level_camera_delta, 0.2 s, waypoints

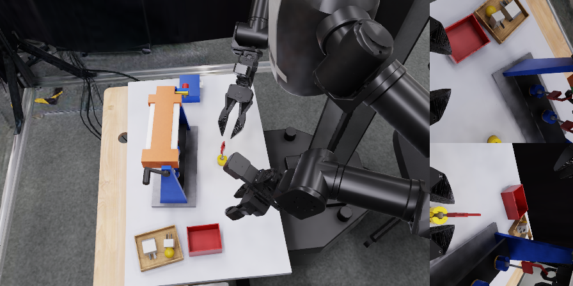R 38 1081 717, -31 48 -82, -94 0 35, 27. L 45 1001 435, -44 87 24, 49 0 87, 44. Camera 1192, 0 85 53, 100 0 0

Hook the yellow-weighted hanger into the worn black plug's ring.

R495512486500500500499 L499499500500500500501
